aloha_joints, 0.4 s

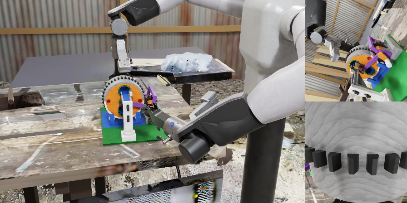R joints 105 16 -129 -59 42 24 68, 530 -133 85, -1 -2 -100, 99 10 -1, 11. L joints -70 68 112 -85 13 -47 31, 445 173 128, 45 -89 -5, -38 -14 -91, 17. Camera 489 1137 531, -6 -93 -36, -100 6 0
[-1.222, 1.178, 1.952, -1.484, 0.233, -0.813, 0.545, 0.24, 1.826, 0.284, -2.256, -1.031, 0.728, 0.424, 1.186, 0.16]

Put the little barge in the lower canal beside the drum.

[-1.222, 1.178, 1.952, -1.484, 0.233, -0.813, 0.545, 0.22, 1.811, 0.279, -2.256, -1.022, 0.728, 0.422, 1.177, 0.00]
